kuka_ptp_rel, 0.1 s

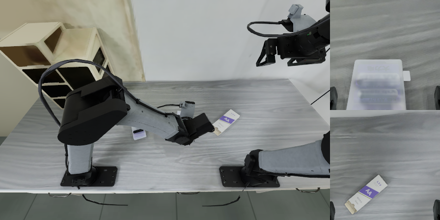R joints -14 76 98 -83 -7 -11, 275 -346 304, 49 1 -87, -1 -100 -2, 98. L joints -73 118 66 -8 -48 -51, 248 -80 30, 81 -10 -58, -13 -99 -1, 98. Camera -100 -4 553, 60 2 -80, 1 -100 -3

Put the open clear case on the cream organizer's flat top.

L: PTP_REL {A1 0.03, A2 0.38, A3 -0.11, A4 0.46, A5 0.02, A6 0.04}
